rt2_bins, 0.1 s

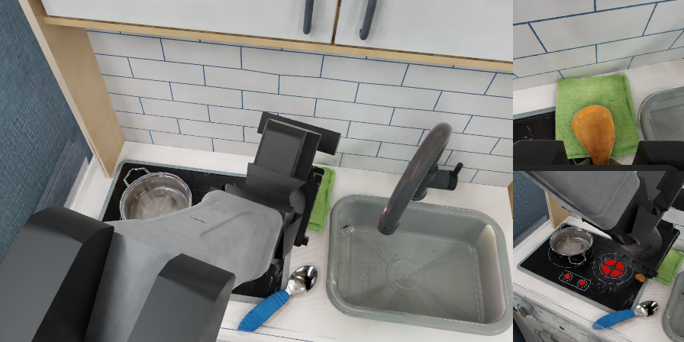R 413 -101 83, 63 -14 -76, -21 -98 0, 22. Camera 95 -108 679, 55 8 -83, 15 -99 0

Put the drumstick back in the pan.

0 128 128 128 128 127 128 210
